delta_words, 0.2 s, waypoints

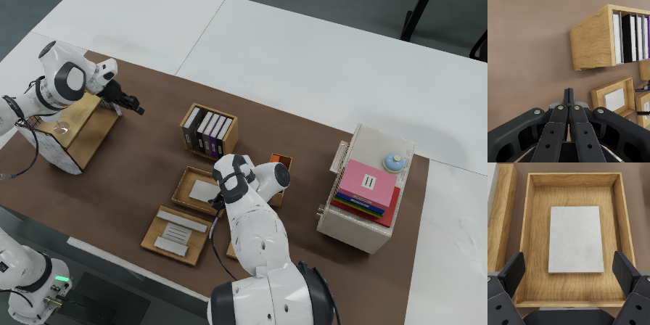R -104 1121 533, -62 75 21, 32 1 95, 87. L -366 987 781, 54 84 2, 75 -48 -45, 1. Camera 1189, 0 87 50, 100 0 0

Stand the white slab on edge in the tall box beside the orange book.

R right 4 down 11 away 9 tipaway 1 tipleft 1 open 1 L right 0 open 1
